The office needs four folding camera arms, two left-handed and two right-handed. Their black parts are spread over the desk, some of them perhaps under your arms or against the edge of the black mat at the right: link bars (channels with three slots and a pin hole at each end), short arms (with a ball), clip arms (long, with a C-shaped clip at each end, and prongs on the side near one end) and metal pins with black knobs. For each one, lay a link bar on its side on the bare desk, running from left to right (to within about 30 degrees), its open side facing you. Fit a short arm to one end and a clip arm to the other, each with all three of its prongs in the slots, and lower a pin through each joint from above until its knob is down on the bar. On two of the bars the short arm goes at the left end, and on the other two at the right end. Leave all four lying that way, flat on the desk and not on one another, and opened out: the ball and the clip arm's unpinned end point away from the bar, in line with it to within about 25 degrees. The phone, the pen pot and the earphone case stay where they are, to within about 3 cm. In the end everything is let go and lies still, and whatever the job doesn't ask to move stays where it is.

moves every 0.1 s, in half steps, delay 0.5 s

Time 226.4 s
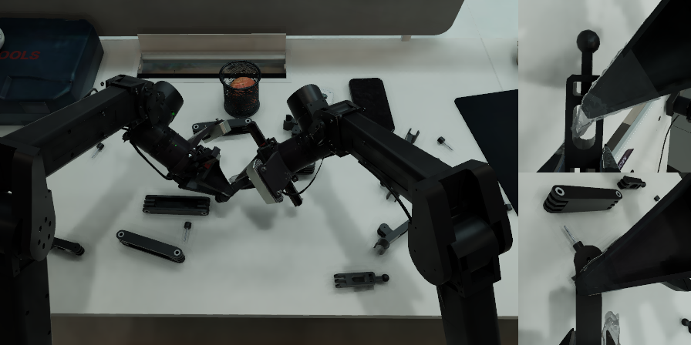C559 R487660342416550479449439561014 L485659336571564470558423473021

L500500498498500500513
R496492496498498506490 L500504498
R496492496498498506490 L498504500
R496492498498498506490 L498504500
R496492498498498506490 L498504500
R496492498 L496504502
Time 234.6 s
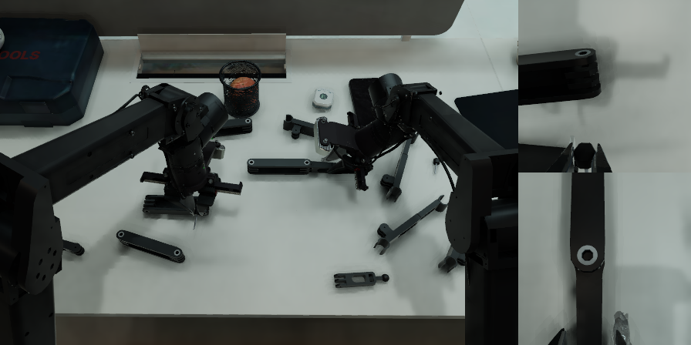C559 R533678361441581502502499600025 L475666333504600499597496475012

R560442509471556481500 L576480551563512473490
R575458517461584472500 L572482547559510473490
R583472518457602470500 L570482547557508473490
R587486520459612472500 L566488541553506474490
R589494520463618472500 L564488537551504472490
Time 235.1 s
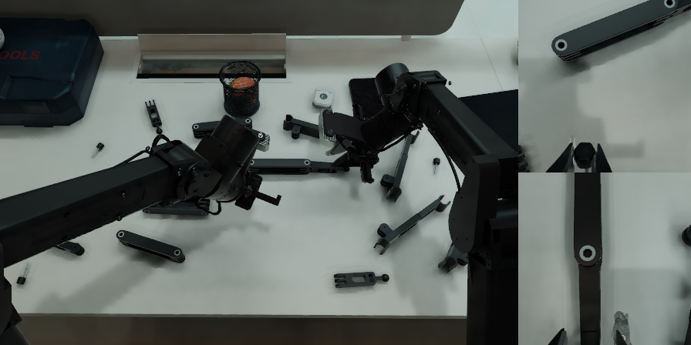C559 R537670362442582503508502600025 L496662342528583548589497454012

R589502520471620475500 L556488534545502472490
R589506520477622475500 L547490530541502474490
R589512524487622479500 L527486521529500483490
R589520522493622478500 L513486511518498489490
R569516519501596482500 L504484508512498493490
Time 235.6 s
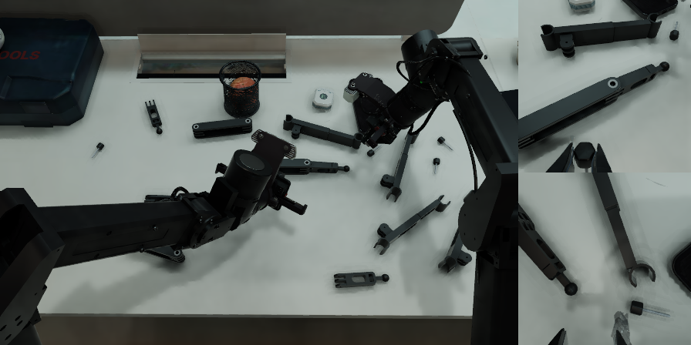C559 R555662369470595512577516562025 L512662350547552572584499446012

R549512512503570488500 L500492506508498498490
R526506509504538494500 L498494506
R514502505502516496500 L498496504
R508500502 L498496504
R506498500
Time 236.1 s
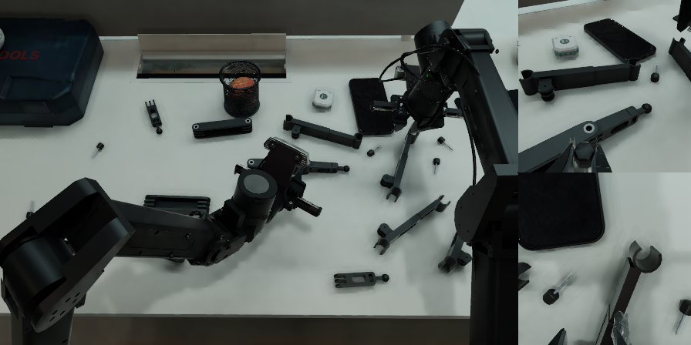C559 R574665374502599516597502476025 L518662353553533578583499444012

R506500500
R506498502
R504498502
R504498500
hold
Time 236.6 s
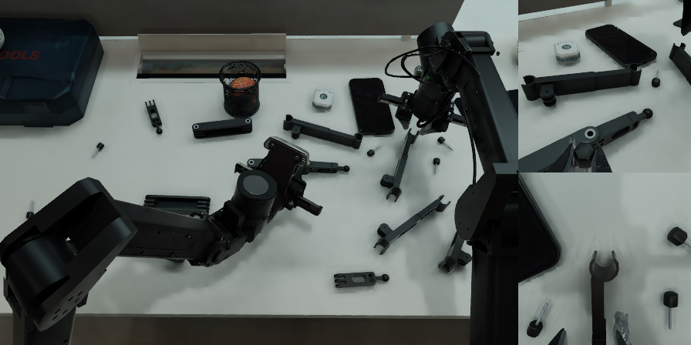C559 R577666375506598516592501460025 L518661353552531579584500445012

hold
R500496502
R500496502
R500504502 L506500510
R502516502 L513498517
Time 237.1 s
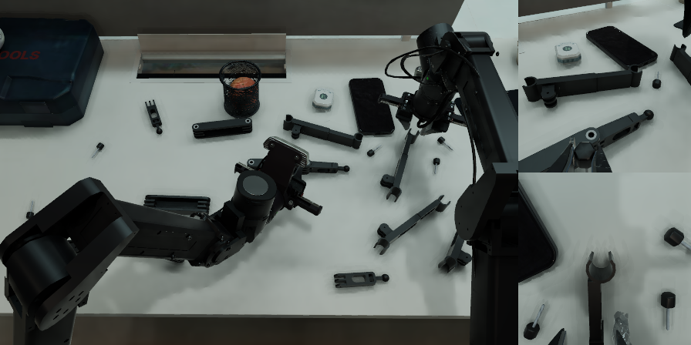C559 R577667375507598516592500460025 L518661353552531580584500445012

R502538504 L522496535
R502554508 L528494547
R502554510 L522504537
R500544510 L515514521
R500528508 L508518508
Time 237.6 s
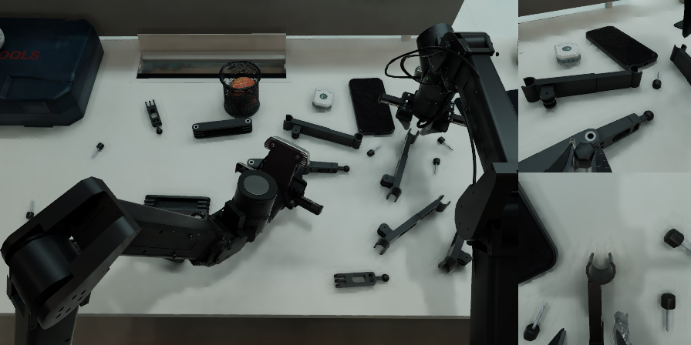C559 R577668375507598516592500460025 L519661355552530580584500445012

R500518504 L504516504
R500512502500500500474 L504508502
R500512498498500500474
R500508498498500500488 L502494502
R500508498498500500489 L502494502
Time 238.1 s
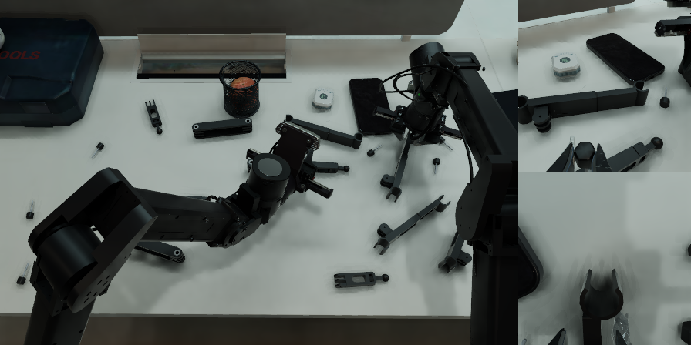C559 R577677376507598517592500460025 L523663362551531580584500446012

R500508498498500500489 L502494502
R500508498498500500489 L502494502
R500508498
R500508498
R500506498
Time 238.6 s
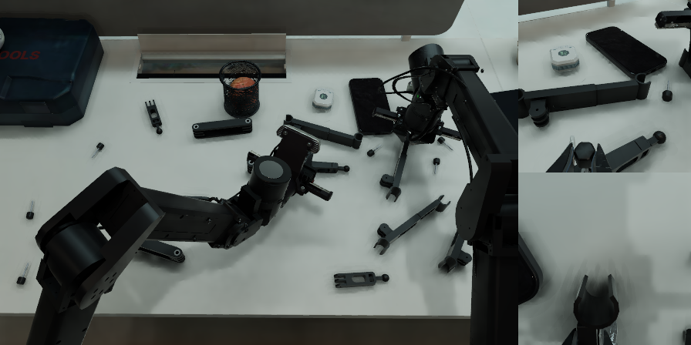C559 R577678377507598517592500460011 L523665362551532580584500446012

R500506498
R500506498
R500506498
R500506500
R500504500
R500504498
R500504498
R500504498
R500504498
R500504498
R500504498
